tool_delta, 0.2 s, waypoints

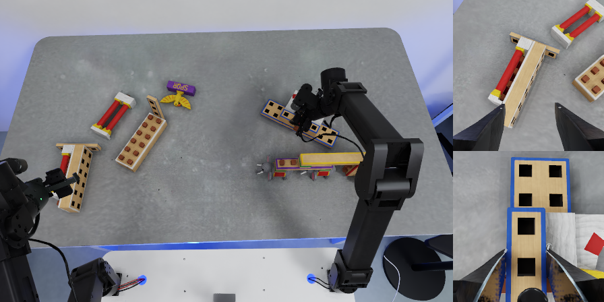R 213 794 468, -43 87 25, 50 0 87, 31. L -399 609 197, -26 76 60, 92 0 40, 44. Camera 847, 0 91 41, 100 0 0

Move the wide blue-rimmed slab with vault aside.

R497501504500500500469 L500500500500500500501
